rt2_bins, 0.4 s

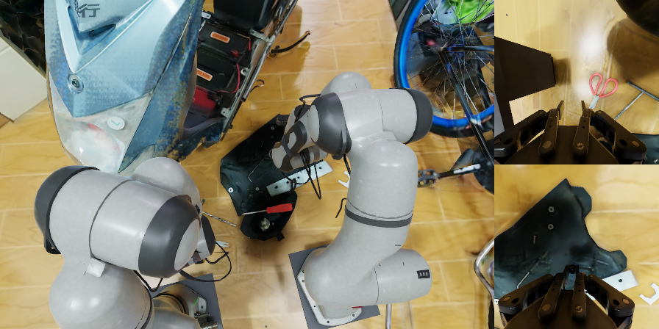R 461 -272 64, 0 0 -100, -20 -98 0, 18. L 152 141 131, -33 2 -95, 94 -8 -33, 40. Camera 87 -4 1212, 30 -7 -95, -23 -97 0

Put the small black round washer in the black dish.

0 92 155 143 129 130 127 255 128 128 128 128 128 128 139
